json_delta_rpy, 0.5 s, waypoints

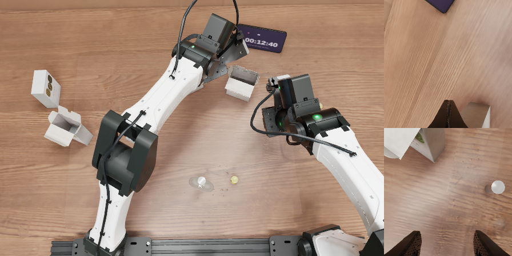R 327 -170 122, 44 7 -89, 21 -98 2, 44. L 496 -13 123, 53 -16 -83, -80 -41 -44, 0. Camera 31 36 905, 32 1 -95, -1 -100 -1

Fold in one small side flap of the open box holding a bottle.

{"right": {"position": {"x": 34.1, "y": -51.9, "z": -28.3}, "rotation": {"roll": 1.1, "pitch": 0.3, "yaw": -7.6}}, "left": {"position": {"x": -6.1, "y": 13.3, "z": 8.9}, "rotation": {"roll": -0.5, "pitch": -0.3, "yaw": -0.3}}}
